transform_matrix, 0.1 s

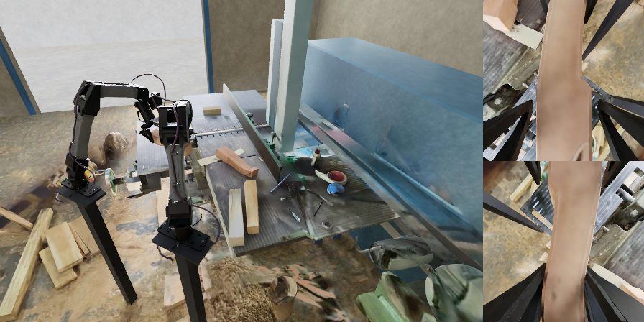R 355 14 141, 2 45 -89, 100 -7 -1, 44. L 379 142 139, -8 -49 -87, -99 13 1, 90. Camera -468 -782 832, 72 38 -58, 47 -88 0
right matrix: 0.071 0.997 0.025 0.355 0.888 -0.075 0.453 0.014 0.454 -0.010 -0.891 0.141; gripper: 0.044
left matrix: -0.110 -0.991 -0.076 0.379 -0.859 0.133 -0.494 0.142 0.500 0.011 -0.866 0.139; gripper: 0.090

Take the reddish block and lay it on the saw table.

right matrix: 0.071 0.997 0.025 0.355 0.889 -0.075 0.453 0.014 0.453 -0.010 -0.891 0.141; gripper: 0.000
left matrix: -0.096 -0.993 -0.068 0.377 -0.862 0.117 -0.494 0.144 0.498 0.011 -0.867 0.138
